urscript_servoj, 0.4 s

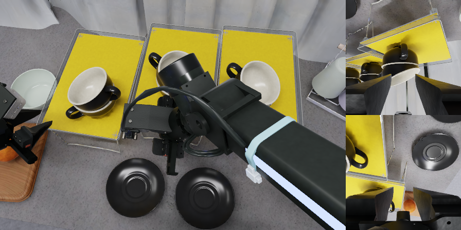R joints 32 109 82 -36 -16 -50, 361 27 229, 19 47 -86, -98 11 -16, 34. L joints 23 91 55 -16 45 47, 394 270 236, 62 -52 -59, 66 75 3, 37. Camera 149 -9 752, 43 1 -90, -2 -100 -2
servoj([0.5648, 1.8966, 1.4353, -0.6367, -0.2755, -0.8779]) # right
rq_move(159) # right
servoj([0.4034, 1.5877, 0.9548, -0.2776, 0.7922, 0.8197]) # left
rq_move(151) # left

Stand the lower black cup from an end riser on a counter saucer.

servoj([0.6673, 2.1560, 2.0322, -0.9464, -0.1547, -0.3646]) # right
rq_move(158) # right
servoj([0.3391, 1.8135, 1.2105, -0.5226, 0.7530, 1.0007]) # left
rq_move(153) # left
